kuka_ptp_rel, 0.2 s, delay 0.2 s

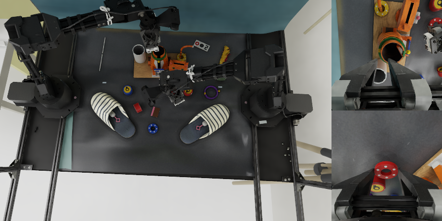R joints -2 26 4 -8 69 -28, 43 -59 32, 12 -17 -98, 87 49 2, 43. L joints 26 16 -7 -3 68 20, 201 28 172, 5 -23 -97, -99 -12 -2, 19. Camera -269 -23 943, 23 0 -97, 4 -100 1

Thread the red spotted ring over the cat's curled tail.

R: PTP_REL {A1 -0.71, A2 -3.12, A3 3.38, A4 1.07, A5 -2.80, A6 -0.59}
R: GRIP(31.1)
L: PTP_REL {A1 -1.18, A2 -2.02, A3 3.83, A4 0.24, A5 -0.71, A6 -1.69}
L: GRIP(35.3)
